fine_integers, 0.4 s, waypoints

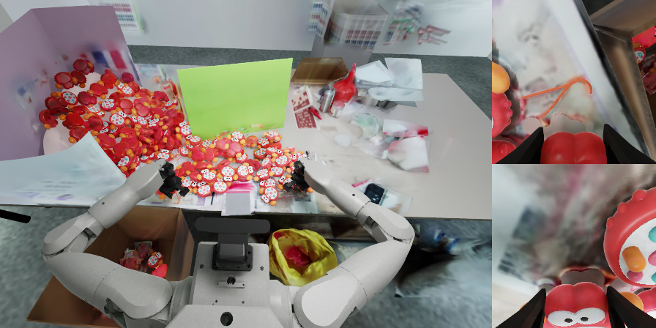R 623 -321 44, 9 -18 -98, 85 53 -2, 51. L 531 345 67, -2 2 -100, -88 47 3, 49. Camera -85 -24 1097, 63 0 -78, 4 -100 2
62264,-32099,4412,14317,26038,-1680,5147,53137,34453,6713,16131,-26849,-457,4939

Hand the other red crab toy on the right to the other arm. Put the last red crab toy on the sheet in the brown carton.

62120,-28102,13412,12503,26682,628,3476,45926,40198,13713,16295,-27043,-332,3464
